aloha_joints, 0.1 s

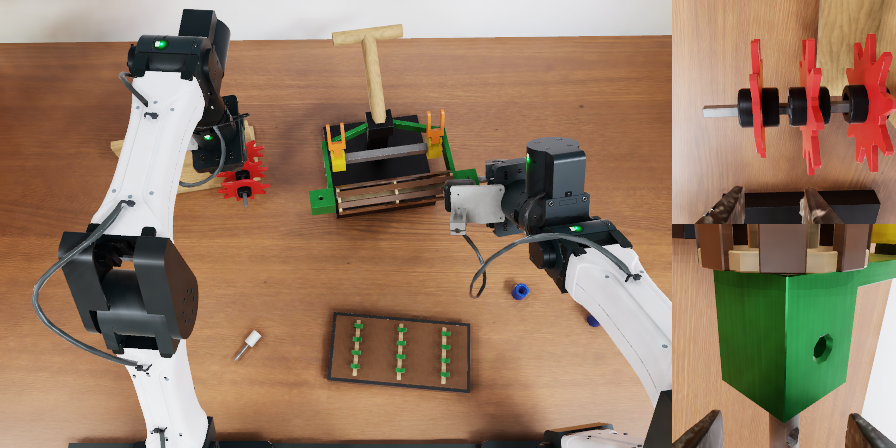R joints 8 85 49 -9 -4 -90, 396 -177 130, 69 17 -70, 70 10 71, 46. L joints -4 121 117 -81 3 -102, 421 207 155, 7 -7 -100, 99 13 6, 21. Camera 25 41 881, 37 2 -93, 0 -100 -2
[-0.075, 2.114, 2.034, -1.422, 0.059, -1.788, 0.23, 0.134, 1.481, 0.859, -0.164, -0.075, -1.569, 0.49]

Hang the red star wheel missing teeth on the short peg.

[-0.076, 2.123, 1.968, -1.394, 0.060, -1.818, 0.22, 0.134, 1.481, 0.859, -0.164, -0.075, -1.569, 0.50]
